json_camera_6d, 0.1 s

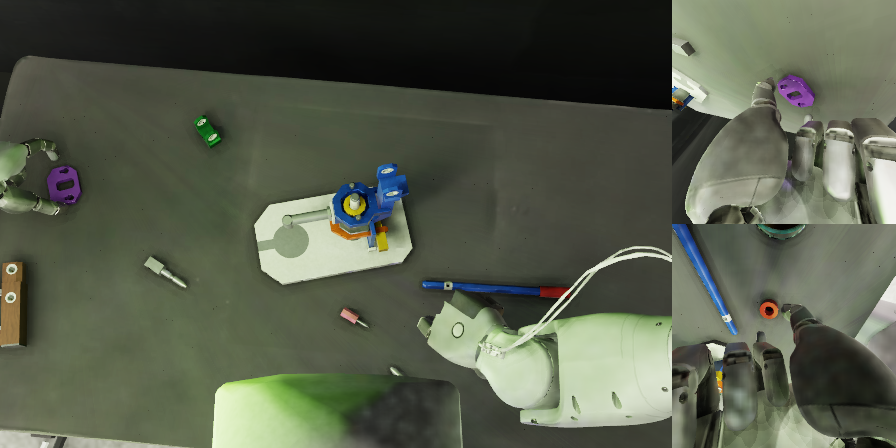R 175 163 997, 20 12 97, 64 73 -22, 44, tips -54 -63 201, -52 -117 200, -29 -73 101, -9 -77 96, 10 -85 87. L -447 -62 1088, 26 23 94, -28 -91 31, 75, tips -56 53 199, -55 142 198, -23 80 98, -2 81 92, 15 86 84. Camera 1053, 0 -28 -96
{"right": {"position": [0.175, 0.163, 0.997], "rotation": [0.738, -0.671, -0.069, 0.644, 0.731, -0.224], "gripper": 0.044, "thumb": [-0.054, -0.063, 0.201], "index": [-0.052, -0.117, 0.200], "middle": [-0.029, -0.073, 0.101], "ring": [-0.009, -0.077, 0.096], "little": [0.010, -0.085, 0.087]}, "left": {"position": [-0.447, -0.062, 1.088], "rotation": [-0.923, 0.344, 0.172, -0.282, -0.909, 0.305], "gripper": 0.075, "thumb": [-0.056, 0.053, 0.199], "index": [-0.055, 0.142, 0.198], "middle": [-0.023, 0.080, 0.098], "ring": [-0.002, 0.081, 0.092], "little": [0.015, 0.086, 0.084]}}

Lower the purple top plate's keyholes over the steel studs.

{"right": {"position": [0.175, 0.163, 0.997], "rotation": [0.738, -0.672, -0.070, 0.645, 0.731, -0.222], "gripper": 0.046, "thumb": [-0.054, -0.064, 0.201], "index": [-0.052, -0.117, 0.200], "middle": [-0.029, -0.073, 0.101], "ring": [-0.009, -0.077, 0.096], "little": [0.010, -0.085, 0.087]}, "left": {"position": [-0.443, -0.059, 1.098], "rotation": [-0.925, 0.343, 0.162, -0.281, -0.908, 0.311], "gripper": 0.071, "thumb": [-0.055, 0.055, 0.199], "index": [-0.055, 0.142, 0.198], "middle": [-0.023, 0.080, 0.098], "ring": [-0.002, 0.081, 0.092], "little": [0.015, 0.086, 0.084]}}
